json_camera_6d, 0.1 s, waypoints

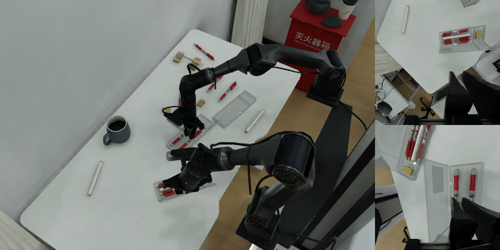R 8 38 1428, 4 82 57, -69 -40 61, 19. L -17 195 1105, -23 48 85, 95 -7 30, 23. Camera 1232, 0 -58 -82
{"right": {"position": [0.008, 0.038, 1.428], "rotation": [-0.727, 0.417, -0.546, -0.686, -0.395, 0.611], "gripper": 0.019}, "left": {"position": [-0.017, 0.195, 1.105], "rotation": [-0.203, -0.877, 0.436, 0.951, -0.070, 0.302], "gripper": 0.023}}

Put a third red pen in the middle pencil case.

{"right": {"position": [0.052, -0.041, 1.447], "rotation": [-0.727, 0.423, -0.540, -0.685, -0.403, 0.607], "gripper": 0.024}, "left": {"position": [-0.017, 0.196, 1.105], "rotation": [-0.198, -0.877, 0.438, 0.953, -0.067, 0.296], "gripper": 0.024}}
